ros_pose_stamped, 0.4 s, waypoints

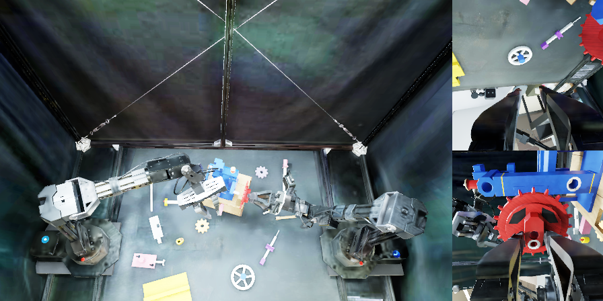R 140 -93 193, 28 96 0, 0 0 -100, 21. L 68 30 233, -35 -38 -85, 36 -90 25, 20. Camera -214 21 1231, 45 -3 -89, 0 -100 3
right_pose: {position: {x: 0.1397, y: -0.0927, z: 0.1927}, orientation: {x: -0.700, y: 0.101, z: -0.102, w: 0.700}}
right_gripper: {position: 0.0214}
left_pose: {position: {x: 0.0684, y: 0.0301, z: 0.2327}, orientation: {x: 0.950, y: 0.154, z: -0.212, w: 0.166}}
left_gripper: {position: 0.0195}

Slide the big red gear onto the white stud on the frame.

right_pose: {position: {x: 0.1413, y: -0.0841, z: 0.1931}, orientation: {x: -0.700, y: 0.094, z: -0.102, w: 0.701}}
right_gripper: {position: 0.0099}
left_pose: {position: {x: 0.0684, y: 0.0301, z: 0.2327}, orientation: {x: 0.950, y: 0.154, z: -0.213, w: 0.167}}
left_gripper: {position: 0.0199}
